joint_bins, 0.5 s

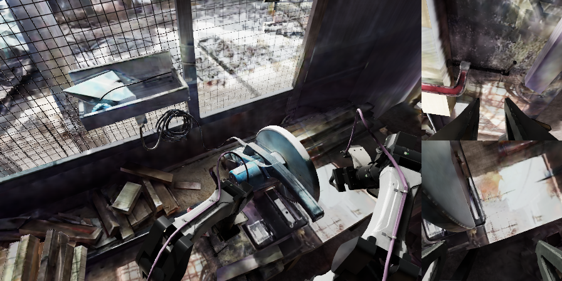R joints -40 89 102 -82 -19 -37, 281 -395 301, 47 2 -88, 2 -100 -1, 90. L joints -46 105 83 -76 -6 14, 223 23 117, -3 17 -98, -87 -49 -6, 25. Camera -90 59 908, 70 -4 -71, -9 -100 -3

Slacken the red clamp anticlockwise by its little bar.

128 128 128 128 128 128 255 118 148 140 124 129 134 69
